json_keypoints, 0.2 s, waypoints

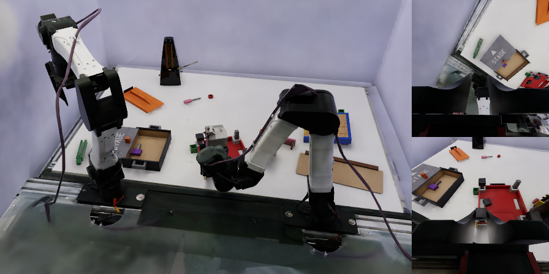R 143 35 69, 91 37 -20, 37 -93 -1, 26. L 160 448 245, 33 24 -91, 60 -80 0, 40. Camera -714 -79 863, 77 11 -63, 14 -99 0
{"right": {"points": [33.7, -9.3, 92.7, 134.2, 56.1, 69.4, 151.3, 13.8, 68.8]}, "left": {"points": [120.4, 418.4, 353.9, 178.4, 423.5, 244.8, 142.5, 471.9, 244.6]}}

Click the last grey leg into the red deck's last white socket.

{"right": {"points": [33.9, -12.9, 87.3, 137.6, 44.6, 63.5, 148.7, 16.9, 63.5]}, "left": {"points": [120.1, 419.1, 353.7, 177.8, 424.0, 244.4, 141.8, 472.4, 244.2]}}
